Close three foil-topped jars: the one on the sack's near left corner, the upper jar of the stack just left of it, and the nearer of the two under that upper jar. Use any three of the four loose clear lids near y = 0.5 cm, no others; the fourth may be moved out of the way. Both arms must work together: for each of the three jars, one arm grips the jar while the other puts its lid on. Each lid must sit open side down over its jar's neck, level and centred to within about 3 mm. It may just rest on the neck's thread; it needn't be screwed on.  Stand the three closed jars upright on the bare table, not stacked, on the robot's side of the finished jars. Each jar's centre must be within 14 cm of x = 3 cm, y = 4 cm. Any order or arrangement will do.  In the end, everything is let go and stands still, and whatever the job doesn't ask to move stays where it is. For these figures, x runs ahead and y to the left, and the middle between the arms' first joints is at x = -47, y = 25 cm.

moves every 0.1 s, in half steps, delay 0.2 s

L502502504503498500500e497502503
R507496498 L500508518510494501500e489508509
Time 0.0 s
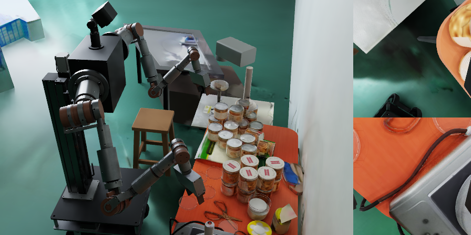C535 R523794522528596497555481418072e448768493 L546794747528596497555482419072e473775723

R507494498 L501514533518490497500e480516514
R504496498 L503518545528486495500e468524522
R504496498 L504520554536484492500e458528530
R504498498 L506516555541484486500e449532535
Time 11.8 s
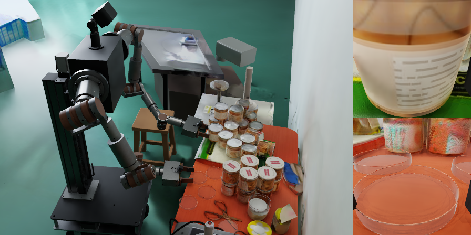C535 R524826591600506493493500400072e452778533 L552817672595518474473500404072e441790755

Le510500503
hold
hold
hold
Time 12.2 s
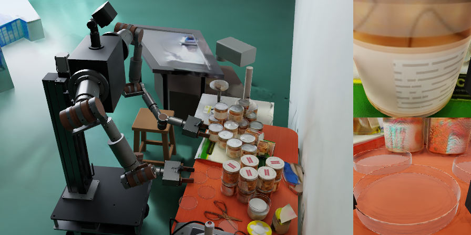C535 R525826591600506493493500400072e452778533 L552817672595518474474499404072e442790755

R503500500 L500500500500500500485
R504500501 L500500500500500500485
R506498502 L500500500500500500487
R505500504 L500500500500500500487
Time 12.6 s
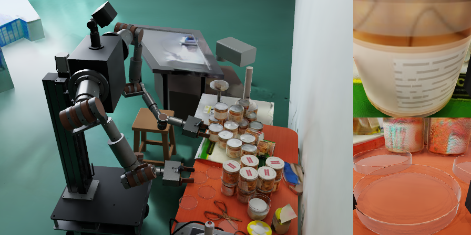C535 R525826592600506493493500400072e452778533 L552817672595518474474500404071e442790755

L500500500500500500487
R503500500500500500492
R504500498500500500492
R504500498500500500494
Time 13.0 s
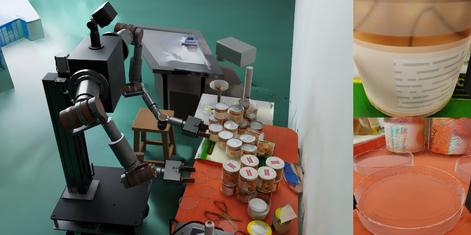C535 R526826592600506493493500400071e452778534 L552817672595518474474500404071e442790755

R503500500500500500494
R502500501500500500494
R500500500500500500505
hold
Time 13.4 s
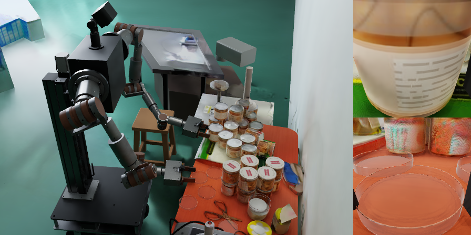C535 R526826592600506493493500400070e452778534 L552817672595518474474500404071e442790755

hold
R499492502 L497488500
R496486502 L496476502
R494484500 L494472500
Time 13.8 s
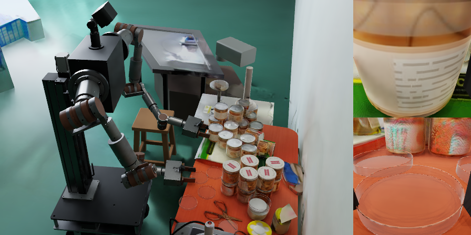C535 R526826592600506493493500400069e452778534 L552816672595518474474500404071e442790755

R496484499 L494472500
R496482499 L493472502
R494482500 L493474502
R496484502 L493474502
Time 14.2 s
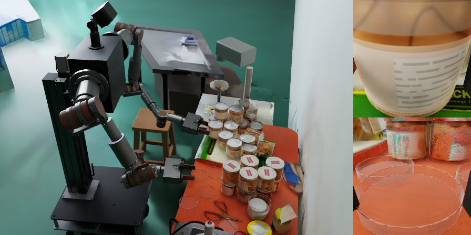C535 R526822593600506493493501400069e453778532 L551811672595518475474500403071e439790755

R497486500 L496474502e502500507
R498492499 L497486500e508500507
hold
hold
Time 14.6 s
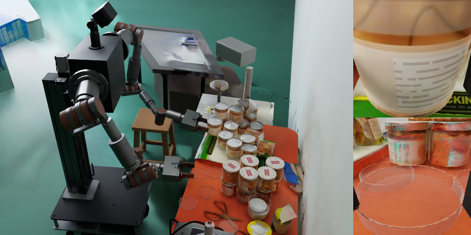C535 R525819593600506493493501400069e454777531 L550806672595518474474499404071e437790756

hold
R505492504497498497500e504498498
R521470515488490490500e515492495
R539444528477482480500e529482491
R551416541466476469500e542474488
